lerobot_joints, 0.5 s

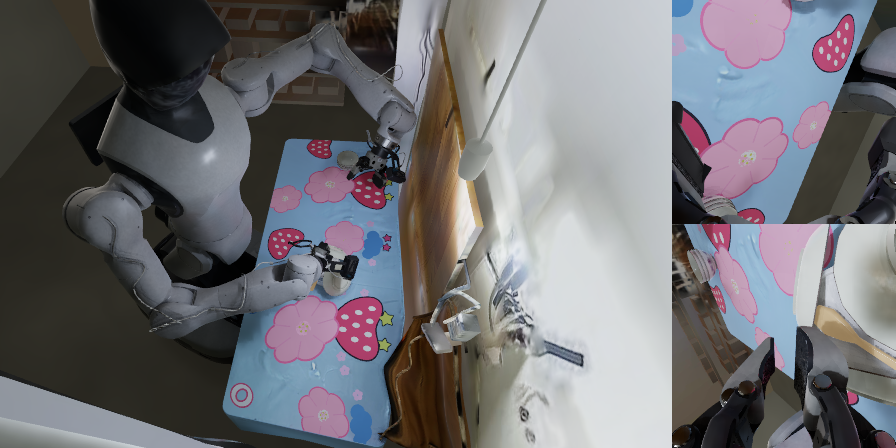R joints -56 -76 42 -89 -9 30 64, 321 115 123, -11 76 -64, 8 -64 -77, 14. L joints -6 -11 23 -85 -30 -43 -69, 316 363 200, -15 -61 -78, -52 -62 59, 120. Camera 639 -389 1117, -28 50 -82, 87 50 1
{"right_j1.pos": -56.5, "right_j2.pos": -76.4, "right_j3.pos": 42.1, "right_j4.pos": -89.0, "right_j5.pos": -9.3, "right_j6.pos": 30.4, "right_j7.pos": 63.8, "right_grip.pos": 12, "left_j1.pos": -6.5, "left_j2.pos": -11.3, "left_j3.pos": 23.4, "left_j4.pos": -84.8, "left_j5.pos": -29.7, "left_j6.pos": -43.5, "left_j7.pos": -69.1, "left_grip.pos": 100}

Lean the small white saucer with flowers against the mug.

{"right_j1.pos": -46.6, "right_j2.pos": -67.1, "right_j3.pos": 44.7, "right_j4.pos": -98.2, "right_j5.pos": -8.0, "right_j6.pos": 34.6, "right_j7.pos": 76.8, "right_grip.pos": 47, "left_j1.pos": -6.5, "left_j2.pos": -11.3, "left_j3.pos": 23.4, "left_j4.pos": -84.8, "left_j5.pos": -29.7, "left_j6.pos": -43.5, "left_j7.pos": -69.1, "left_grip.pos": 100}
